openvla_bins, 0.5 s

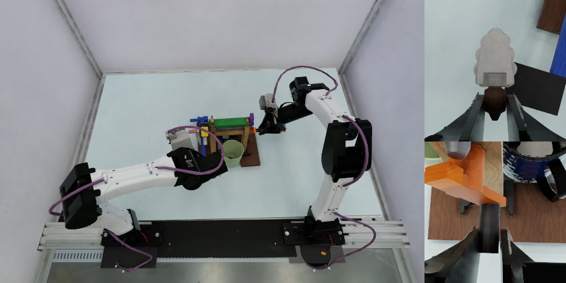R 176 -41 980, -85 32 43, -7 -86 50, 12. L -87 77 905, -23 -30 93, 93 -34 12, 14. Camera 961, -3 -50 -87

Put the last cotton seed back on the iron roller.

128 128 128 128 128 128 0 215 108 119 132 147 162 0
